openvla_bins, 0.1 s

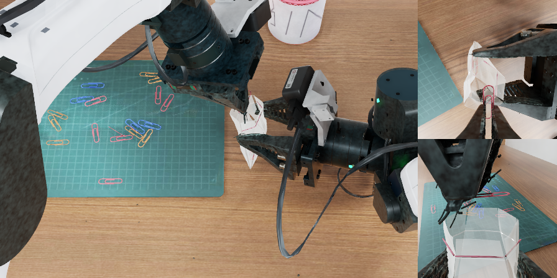R 57 -16 752, -91 -20 36, 36 -80 48, 48. L 34 -44 701, 40 50 77, 85 12 -52, 7. Camera 715, -3 -50 -87

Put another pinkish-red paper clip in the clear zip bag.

128 128 128 128 128 128 117 128 128 128 128 128 128 7
